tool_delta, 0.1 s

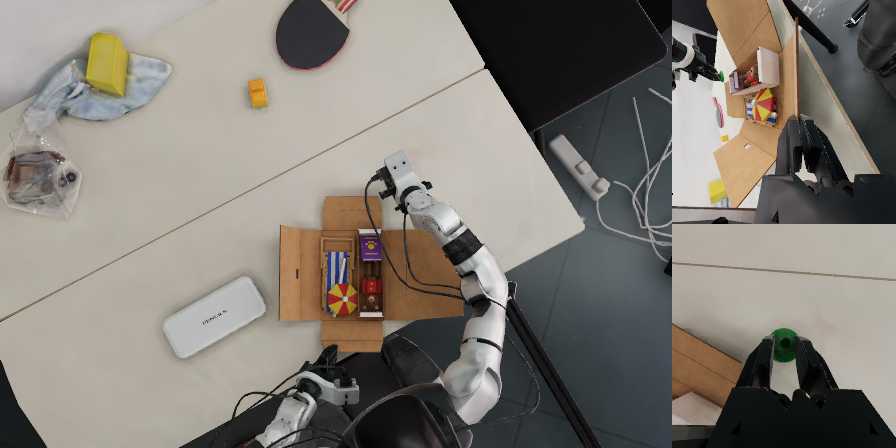R 119 1304 282, -27 78 57, 89 -2 45, 21. L -4 1316 -72, 43 64 64, 0 71 -71, 2. Camera 1354, 0 99 14, 100 0 0

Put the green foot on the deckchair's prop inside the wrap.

R508460458521504477490 L500500500500500500498
